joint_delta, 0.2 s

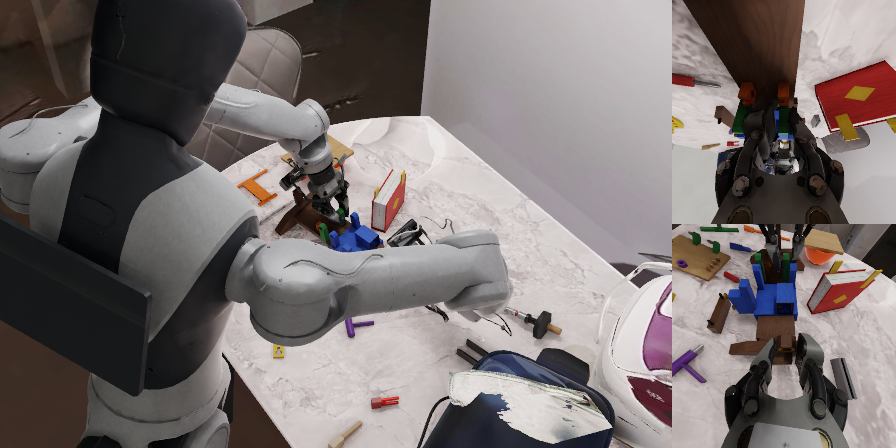R joints 0 -46 -54 -65 -34 -20 -48, 470 -195 74, 32 86 -40, 94 -27 18, 29. L joints -4 -92 41 -44 -153 43 9, 516 -27 72, 5 -35 -94, 96 -25 15, 13. Camera -613 -669 1398, 60 35 -72, 50 -87 0

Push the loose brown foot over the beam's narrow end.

R501498502497502499503472 L500500500500500500500487
